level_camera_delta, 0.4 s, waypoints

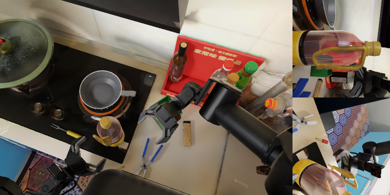R 7 730 168, -64 62 -46, -65 -12 75, 84. L -180 806 138, 70 3 71, 71 0 -70, 107. Camera 886, 0 93 38, 100 0 0

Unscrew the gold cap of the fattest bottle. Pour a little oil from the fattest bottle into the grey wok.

R431449525481552506481 L500500500500500500500
